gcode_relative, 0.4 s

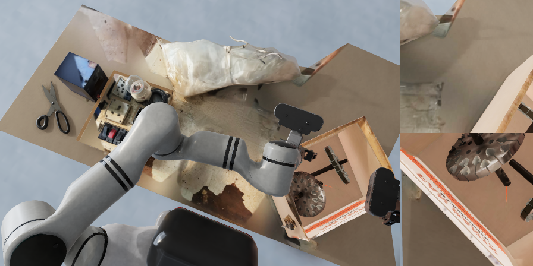R 316 -433 212, 5 -19 -98, 100 6 4, 64. L 380 -177 212, 41 -29 -86, -14 -96 26, 63. Camera 124 11 973, 26 10 -96, 35 -94 0

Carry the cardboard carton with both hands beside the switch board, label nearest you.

T1 G91 G1 X2.9 Y2.1 Z-13.5
T2 G91 G1 X4.1 Y1.7 Z-13.2 A0.0 B0.0 C-0.1 S64.0
